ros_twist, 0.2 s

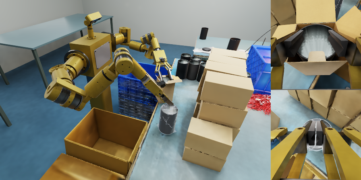R 635 -379 198, 53 37 -76, 57 -82 0, 2. L 565 -101 172, 47 -70 -53, -84 -54 -3, 52. Camera 695 -1071 736, -28 78 -56, 94 34 0

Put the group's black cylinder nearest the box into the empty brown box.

right_twist: {linear: {x: 0.000, y: 0.000, z: 0.000}, angular: {x: 0.00, y: 0.00, z: 0.00}}
right_gripper: {position: 0.004}
left_twist: {linear: {x: 0.001, y: 0.000, z: -0.012}, angular: {x: 0.01, y: -0.02, z: -0.01}}
left_gripper: {position: 0.091}
